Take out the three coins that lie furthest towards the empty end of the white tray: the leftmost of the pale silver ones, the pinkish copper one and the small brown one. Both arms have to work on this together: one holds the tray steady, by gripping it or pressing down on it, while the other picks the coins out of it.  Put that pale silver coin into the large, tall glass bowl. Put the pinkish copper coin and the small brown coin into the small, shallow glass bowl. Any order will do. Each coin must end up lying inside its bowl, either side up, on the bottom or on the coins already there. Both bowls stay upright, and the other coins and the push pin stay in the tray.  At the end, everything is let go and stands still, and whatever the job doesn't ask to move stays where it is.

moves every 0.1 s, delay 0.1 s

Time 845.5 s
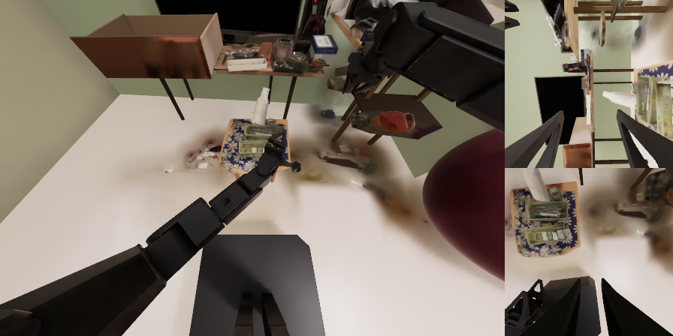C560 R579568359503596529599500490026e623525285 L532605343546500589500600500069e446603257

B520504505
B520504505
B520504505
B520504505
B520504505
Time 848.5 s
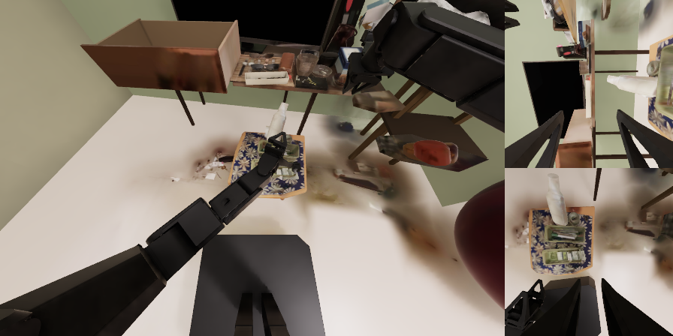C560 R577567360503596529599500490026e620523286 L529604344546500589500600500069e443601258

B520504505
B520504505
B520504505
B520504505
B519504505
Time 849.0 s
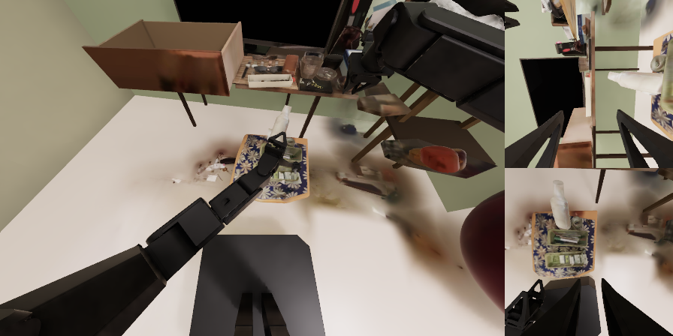C559 R577568360504596529599500489026e621525286 L530605345547500588500600500069e443603258

B519504506
B519504505
B520504505
B520504505
B520504505
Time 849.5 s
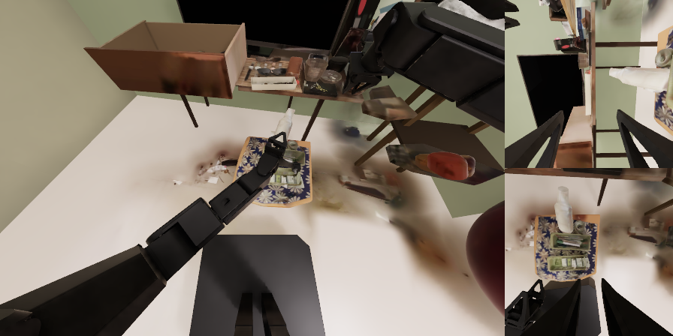C560 R574567361503596529600500491026e618524288 L527605345545500589500600500069e441602258

B520505505
B520505505
B520504505
B520504505
B520504505
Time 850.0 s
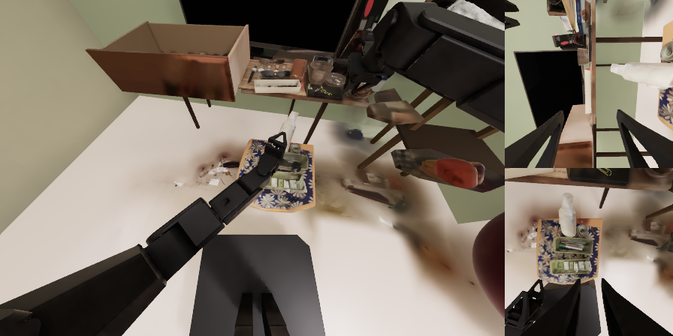C559 R576567362503596529599500490026e620524288 L529604346546500589500600500069e443601259

B520504505
B520504505
B520504505
B520504505
B520504505
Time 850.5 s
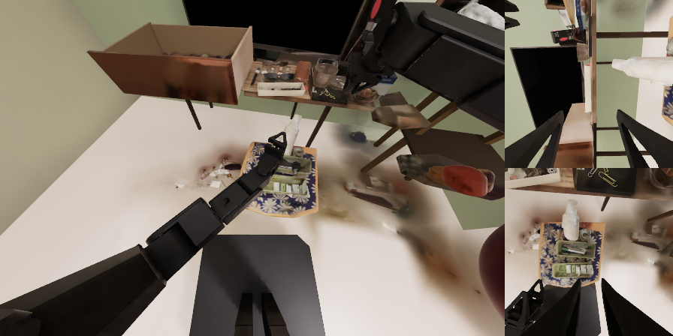C559 R582566366503596529600500490026e626523293 L534603350546500589500600500069e448601264

B520504505
B520504505
B520504505
B520504505
B520504505
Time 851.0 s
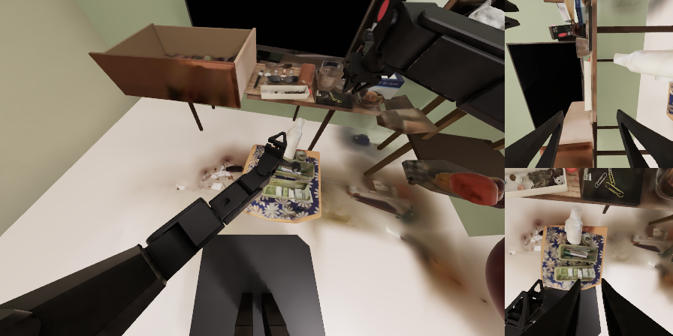C560 R577569363503596529600500490026e621526290 L530606347546500589500600500069e444603260

B520504505
B520504505
B520504505
B520504505
B520504505
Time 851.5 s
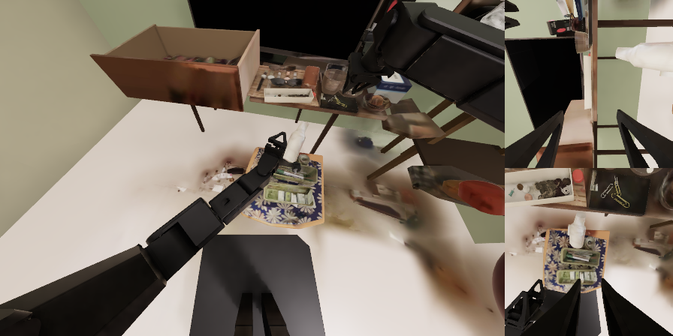C560 R576569360503596529600500490026e620526286 L529606344546500589500600500069e443604257

B520504505
B520504506
B520504505
B520504505
B520504505
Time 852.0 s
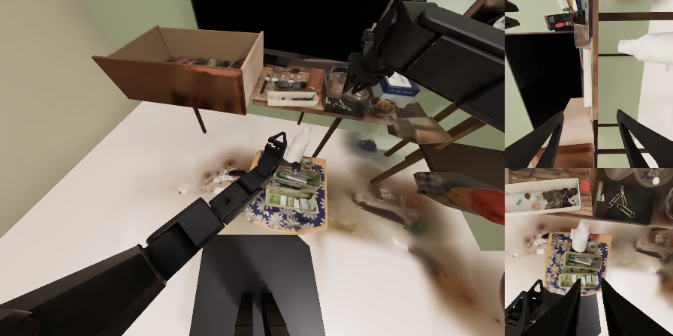C559 R578567365504596529599500489026e621524292 L530604350547500588500600500069e444602264

B520504505
B520504505
B520504505
B520504505
B520504505
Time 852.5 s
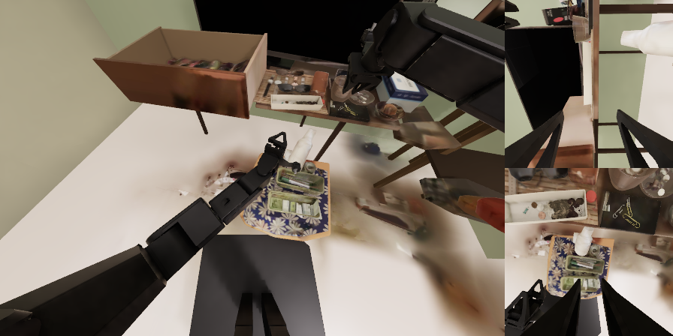C560 R574564360503596529600500490026e618521287 L526601344546500589500600500069e440599257

B520504505
B520504505
B520504505
B520504505
B520504505
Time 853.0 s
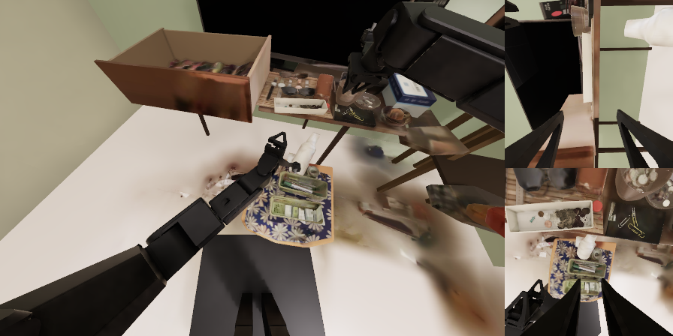C559 R578569359503596529599500490026e622526285 L531606343546500589500600500069e444603257

B520504505
B520504505
B520504505
B520504505
B520504505
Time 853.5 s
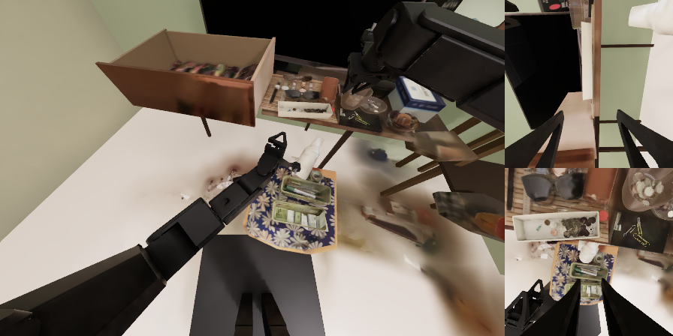C559 R579569366503596529600500491026e623526293 L531607350545500589500600500069e446604262

B520504505
B520504505
B520504506
B520504506
B520504505
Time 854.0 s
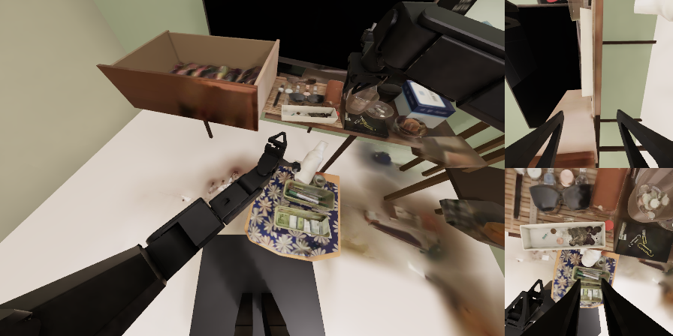C560 R578567363503596529600500490026e622524289 L530604347546500589500600500069e445602260

B520504505
B520504505
B520504505
B520504505
B519504505
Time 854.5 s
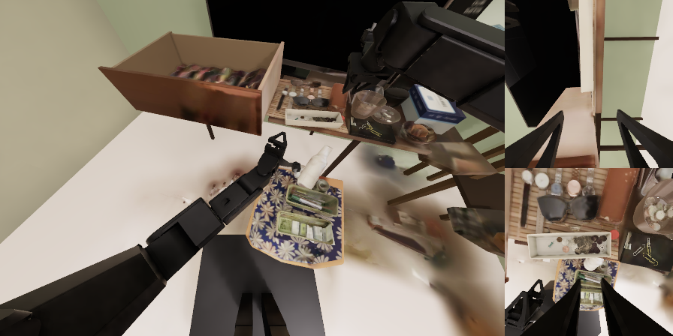C560 R575569363503596529600500491026e620525289 L528606347546500589500600500069e442603259

B515503504
B510502502
B505501501
hold
hold
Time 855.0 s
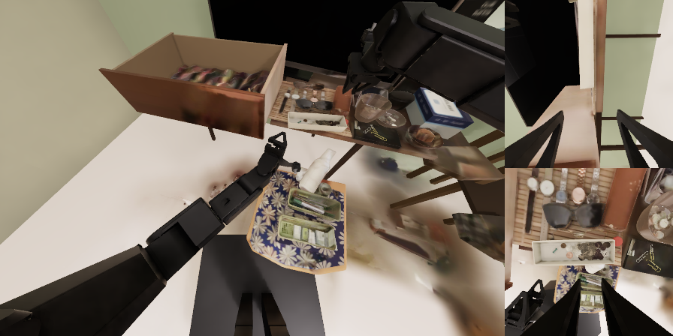C559 R578567363503596529600500491026e622524290 L531604346545500589500600500069e446602259

hold
R493508502497500501500 L506499509
R486516504493501501500 L513497519
R472533507486501502500 L523492533
R461544510481500502500e457501535 L529488541
R466545510483501501500e457500532 L522494536
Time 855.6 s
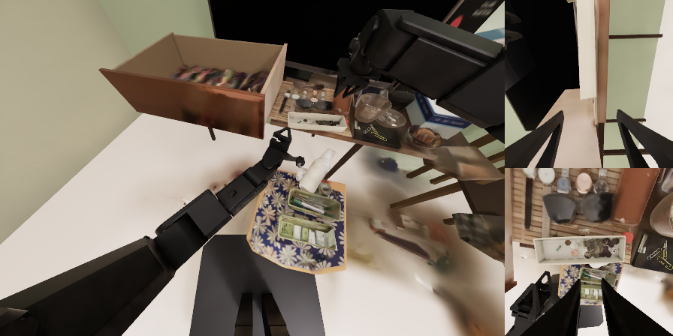C559 R571574364500599516600502490026e617525295 L537603354546500589499600501069e451599265

R481540510487502498500 L514501528
R492531508493502500500 L509507522e512487521
R500533504497503500500 L508508520e511486521
R500534498e492506504 L507502512
R498532497e492503504 L506500504
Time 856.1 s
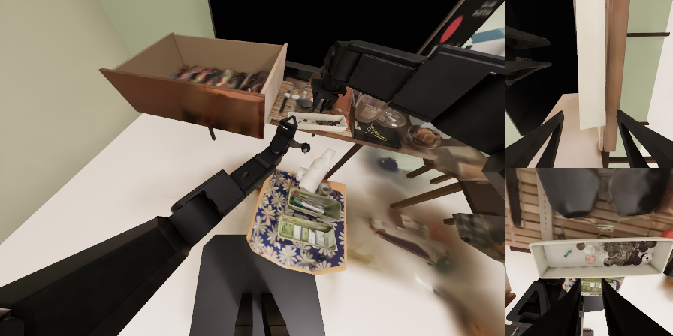C559 R562591367499600502599501489026e603528304 L542602367545500589500600500069e460593276

R502517500499499497500 L505501498
R498504501 L504502499
R497502500 L503501499
R497502500 L503501498
R497502500 L504501498
R497502500 L504500499
R498502500 L504500498
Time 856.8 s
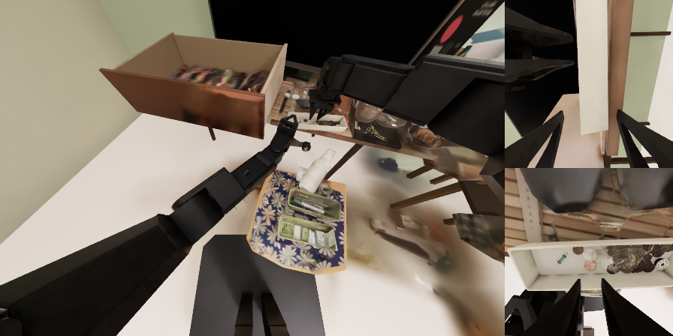C559 R563597366500600500599500489026e602529305 L543602368545500589499600501069e461592278

L504501498
L504500498
L504500498
L504500498
L504500498
L504500498
L503500499
L502500499
hold
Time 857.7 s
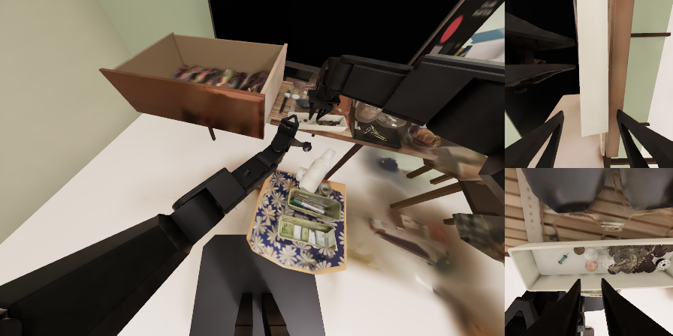C559 R562598366500600500599500489026e601529305 L544602367545500589500600500069e461592278

hold
R500507500 L500502501500500500493
R501513501 L500504501499500500493
R501515501 L500505501499500500486
R502519498 L500503500500500500486
R502513498e498501501 L499502500500499500486
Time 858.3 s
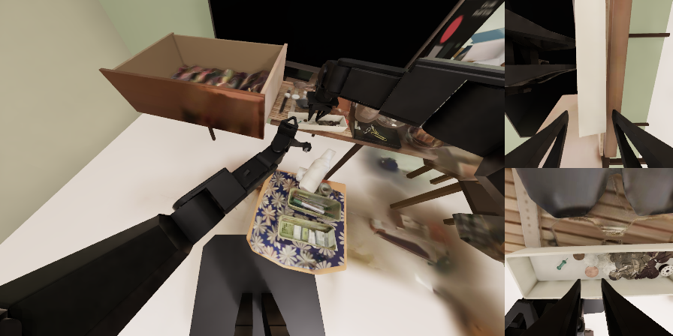C559 R563601367500600501599500490026e601530305 L544603368545500589500600500053e461592278

R501505499e499497501 L500502500500499500486e497497505
R502501500 L500501500500500500486e497497505
R501496504 L499501501501501503486
R501497503 L495499504501500501486
R501497502 L495498505501500501486
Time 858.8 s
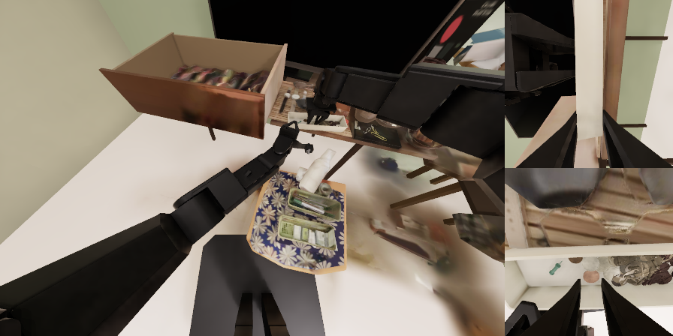C559 R563605366500600499599500489026e600531305 L546603366546501589501600499030e461592278

R500497502 L494499505501499501493
R500497502 L494498505501499501493
R500497502 L494499505501499501493
R500497502 L494498505
R500497502 L494498505
R500498502 L494499505
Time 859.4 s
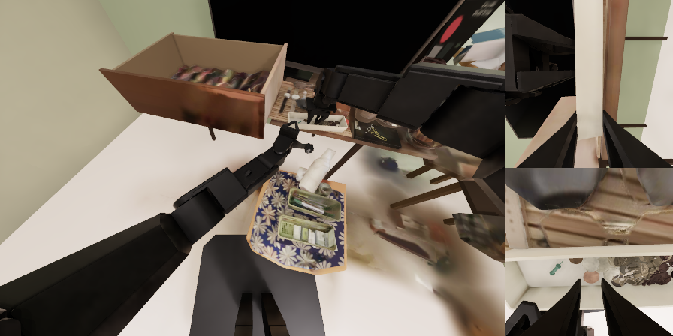C559 R563604366500600499599500489026e600531305 L546603366546501589501600499030e461592278

L494499505
L495499505
L495499505
R500503500 L495499505
R500507499 L494499505
R500509498 L495499504
R500510498 L495499503
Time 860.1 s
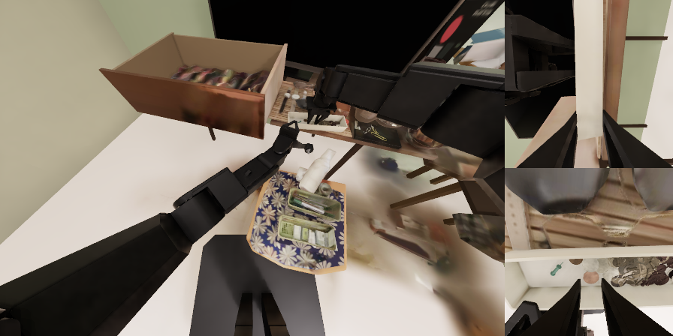C559 R563604367500600501599500489026e600531305 L546603366546501589501600499030e461591279

R500511497 L495499503
R499513496e497502501 L495499503
R499510497e497500502 L495499503
R501507497 L495499503
R501506498 L495499503
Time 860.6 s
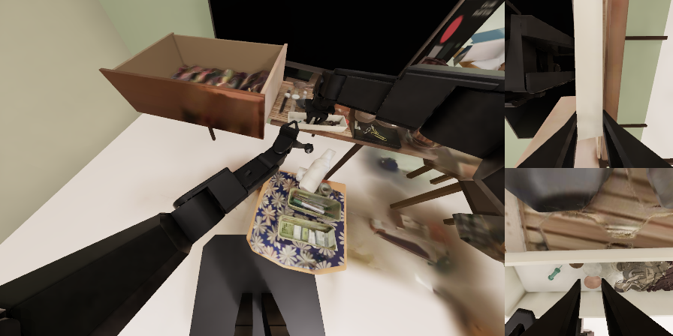C559 R562607367499600501599501489026e600531305 L546603366546501589501600499030e461591279

R501505498 L496499503
R502505498499501499495 L496499503
R501506498499501499495 L495499503
R500506498499500500492 L495499503
R500505498499500500492 L496499503
R500504498500500500492 L496499503
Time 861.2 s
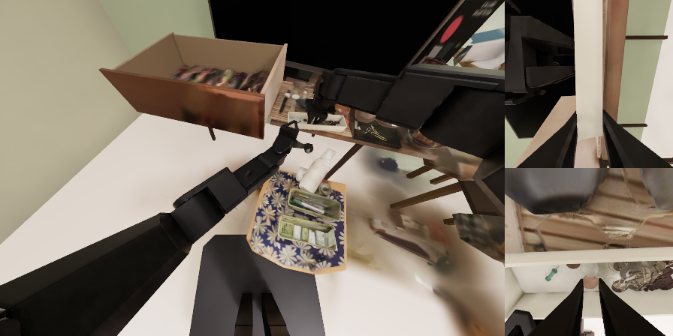C559 R563607367500600501599500489018e599531305 L545603366545501589501600499030e461591279

R499504498499500500494 L497499502
R499504497499500500495 L497499502
R499504497499500500495 L497499502
R499504497499499500506 L496499502
R499504497 L496499502
